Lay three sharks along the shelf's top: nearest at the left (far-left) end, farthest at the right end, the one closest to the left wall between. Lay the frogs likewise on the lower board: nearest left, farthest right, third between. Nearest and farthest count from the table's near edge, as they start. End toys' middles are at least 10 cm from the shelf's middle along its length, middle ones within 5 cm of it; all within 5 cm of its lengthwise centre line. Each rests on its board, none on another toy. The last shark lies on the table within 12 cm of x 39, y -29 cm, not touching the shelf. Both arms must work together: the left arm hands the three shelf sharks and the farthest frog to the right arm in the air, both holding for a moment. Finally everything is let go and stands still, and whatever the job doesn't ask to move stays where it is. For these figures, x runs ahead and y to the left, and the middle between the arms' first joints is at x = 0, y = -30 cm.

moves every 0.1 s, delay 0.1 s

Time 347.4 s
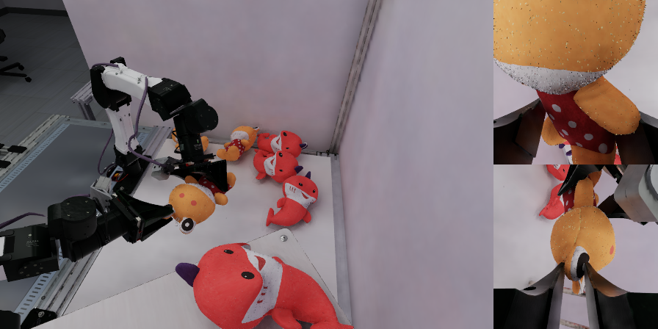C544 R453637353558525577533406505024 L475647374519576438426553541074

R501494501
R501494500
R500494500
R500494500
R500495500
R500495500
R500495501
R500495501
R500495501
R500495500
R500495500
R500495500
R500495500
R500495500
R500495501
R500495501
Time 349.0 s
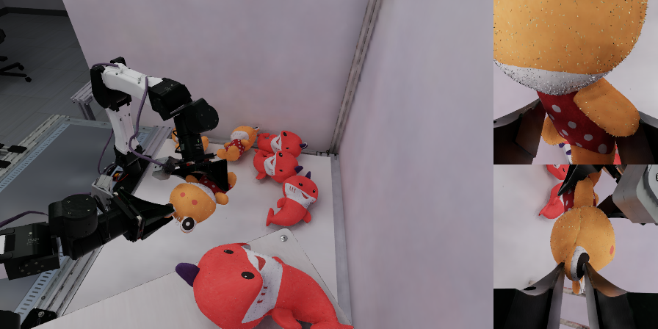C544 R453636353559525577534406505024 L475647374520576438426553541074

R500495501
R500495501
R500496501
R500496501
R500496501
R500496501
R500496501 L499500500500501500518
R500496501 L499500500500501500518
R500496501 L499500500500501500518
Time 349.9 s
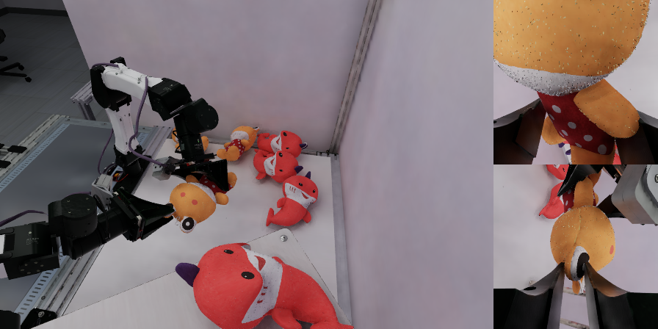C544 R453636353559525577534406504024 L475647374520576438426553540081

L501500503
L504500506
R500502499 L503500505
R500502499 L500493510
R500502499 L498486516
R499504496501503504490 L493470529
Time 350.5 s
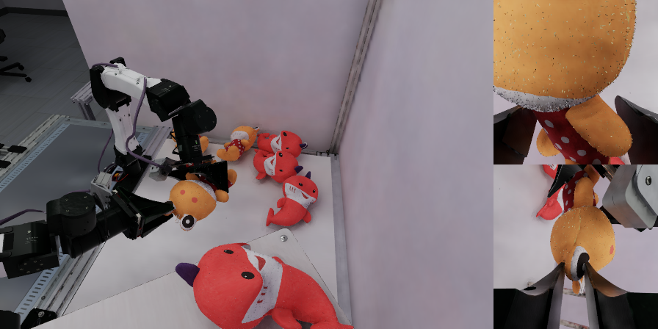C544 R453634354559523577534406503023 L474647373519575437426553542090

R499505494502507509490 L488454540
R498508487506515519490 L483445555502491502500
R496510481509522527490 L477447566503482506500
R492513474512529534490 L476470568504470513500
R489516469514534538490 L480492567505459518500
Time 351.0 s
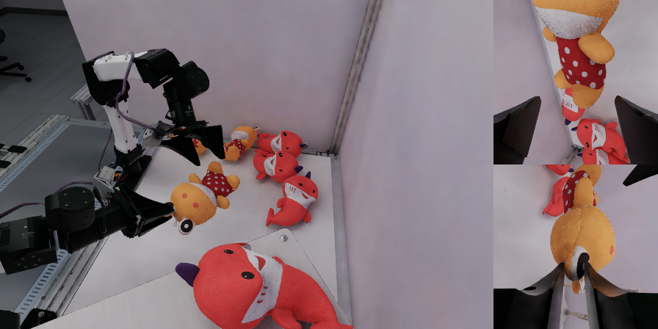C544 R454634352564527572546411492023 L471628387526573437425557534090

R485517465515539538490 L487512561505450521500
R482517462516542538490 L494520557504445521500
R480518460517545535490 L499524554502441518500
R478518458517547533490 L501526554501439516500
R478518458516550529490 L502524552499437511500
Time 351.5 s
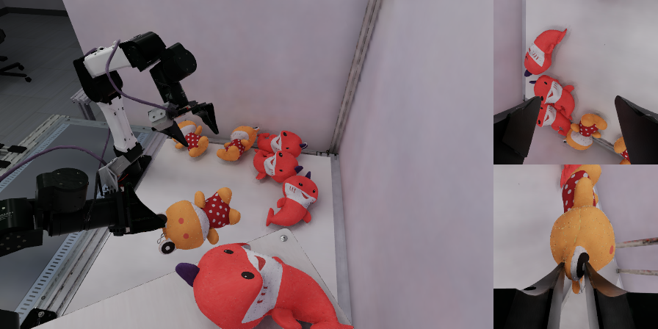C544 R450635344576542550564439453023 L466628404539580455409540491090

R477516459515552527490 L505520550497437507500
R478516459514554523490 L508519548496436502500
R478518458512556520490 L510517546495436499500
R477520455509557516490 L511518545494436495500
R476518453507558511490 L512518544493436492500
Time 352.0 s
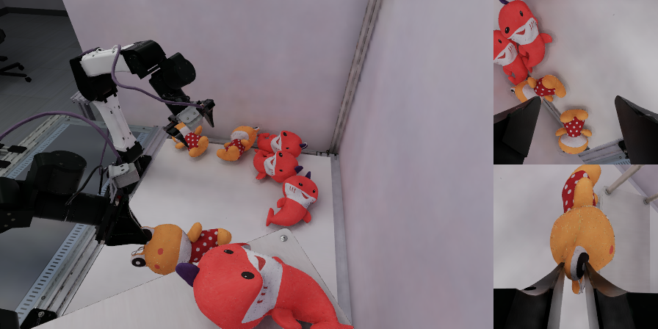C544 R445635335582555516537469413023 L465636418552584482430530435090

R477516451503559505490 L512518545493437488500
R477515449499560500490 L513516544493437485500
R478515446492558495490 L514517545493438482500
R478515444485556491490 L515517545493439479500
R480516438474548487490 L517520547493440476500
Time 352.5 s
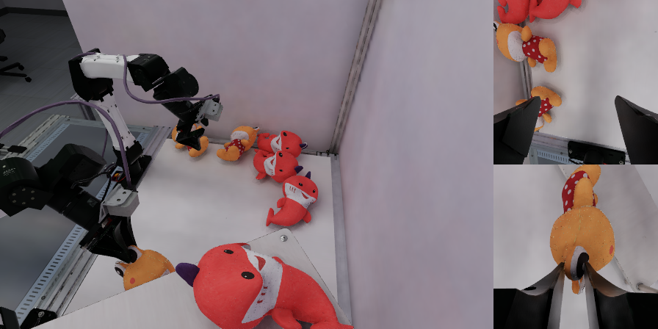C544 R440640325575560470478479405023 L466645430560579513487525404090

R481515434464542484490 L517520548494440473500
R480519426453528492490 L520523551495441469500
R477526420445517503490 L522525553496442467500
R473530417447508518490 L527534559497446466500
R473528419452503527490 L532539563499449464500
